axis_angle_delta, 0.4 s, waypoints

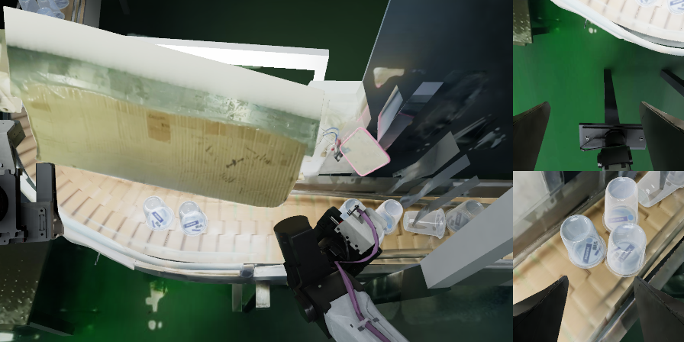R 300 -248 116, 63 -69 -36, -76 -64 -10, 62. L 274 273 311, 46 2 -89, 0 -100 -2, 87. Camera 45 -46 811, 52 -4 -86, -7 -100 0

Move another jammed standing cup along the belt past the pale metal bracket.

right position: 0.7 -5.7 -0.9; rotation: 0.30 0.63 -0.71 5.7; gripper: 6.2
left position: 0.0 0.0 0.0; rotation: 0.22 -0.97 -0.11 0.1
